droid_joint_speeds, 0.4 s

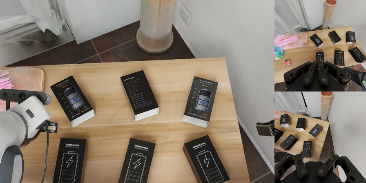R joints -3 -59 -24 -161 -5 125 -37, 340 -407 350, 42 15 -89, 34 -94 0, 88. L joints -7 -66 -2 -164 -7 122 2, 331 246 373, 42 -13 -90, -14 -99 7, 0. Camera -31 -9 1274, 46 -1 -89, -2 -100 0

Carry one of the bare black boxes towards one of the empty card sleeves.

[0.12, 0.06, -0.22, -0.05, -0.04, 0.03, -0.34, 0.00, -0.18, 0.11, -0.12, 0.00, -0.16, 0.08, -0.05, 1.00]
